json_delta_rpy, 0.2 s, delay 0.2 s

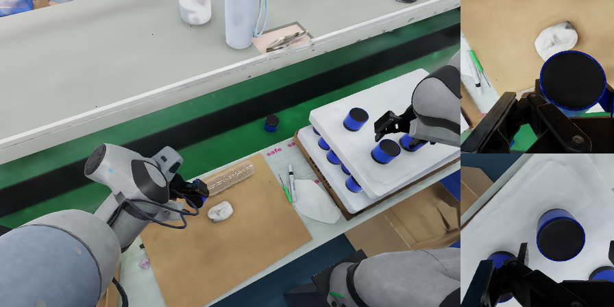R 276 -529 272, 2 2 -100, 63 77 2, 88. L 424 14 132, -11 -48 -87, 41 78 -48, 59. Camera 138 40 852, 45 -22 -87, -43 -90 0

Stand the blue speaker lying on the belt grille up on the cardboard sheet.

{"left": {"position": {"x": -16.6, "y": 14.0, "z": -14.5}, "rotation": {"roll": 2.3, "pitch": 5.3, "yaw": 1.9}, "grip": 0.22}}
